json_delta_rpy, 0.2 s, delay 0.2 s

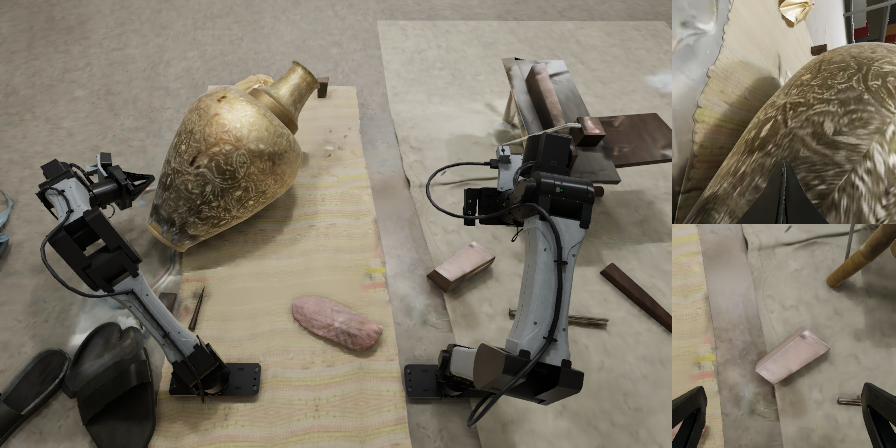R 271 -312 309, 47 -1 -88, -2 -100 0, 98. L 469 484 144, 69 -61 -40, 16 -41 90, 0. Camera -139 -10 950, 51 1 -86, 1 -100 0

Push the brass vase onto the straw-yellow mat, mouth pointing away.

{"left": {"position": {"x": -5.9, "y": -7.9, "z": -13.7}, "rotation": {"roll": -0.1, "pitch": 2.7, "yaw": -1.4}}}
